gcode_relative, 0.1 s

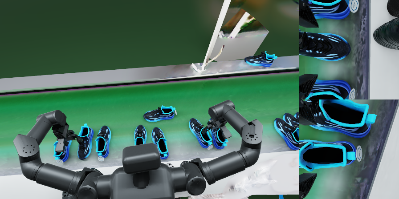R 342 -477 171, -1 0 -100, -30 95 0, 89. L 325 480 185, -13 0 -99, 0 100 0, 88. Camera -88 -48 1419, 51 -2 -86, -8 -100 -3

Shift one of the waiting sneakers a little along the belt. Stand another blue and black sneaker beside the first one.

T1 G91 G1 X0.6 Y-1.5 Z0.6 A-0.1 B0.1 C-0.2 S90.4
T2 G91 G1 X-0.4 Y-28.4 Z-1.2 A-0.2 B-0.6 C-0.3 S91.4
